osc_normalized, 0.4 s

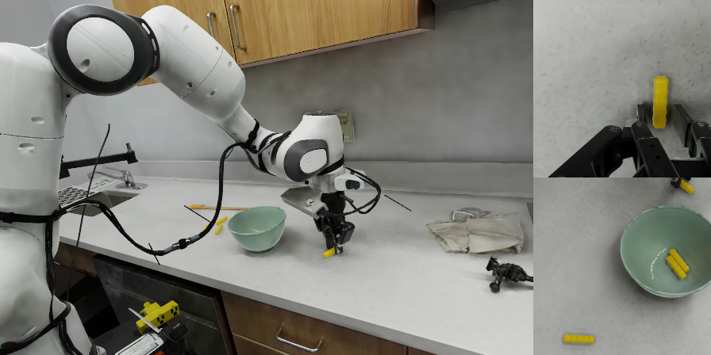R 602 -44 17, 1 3 -100, 10 99 3, 30. Camera 118 -556 467, 50 80 -32, 80 -57 -17

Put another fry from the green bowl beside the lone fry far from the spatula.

[-0.003, 0.000, -0.001, -0.006, -0.004, -0.003, 0.31]
